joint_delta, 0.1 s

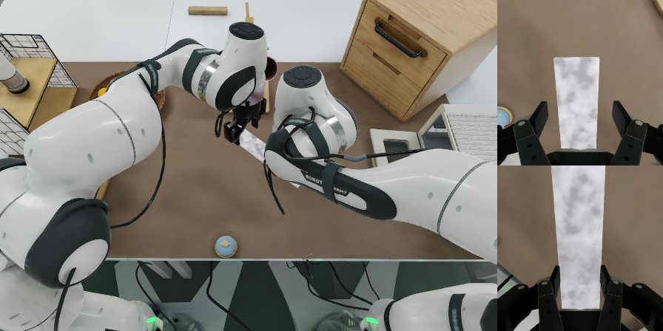R joints 8 -12 29 -127 7 116 -12, 381 -68 178, 0 -1 -100, 74 -67 0, 52. L joints -12 9 -28 -104 4 109 -87, 480 40 190, -2 0 -100, 74 -67 -2, 78. Camera -42 42 949, 48 -1 -88, -1 -100 1

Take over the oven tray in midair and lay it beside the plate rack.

R500500500500500500500460 L508491502470483535515500
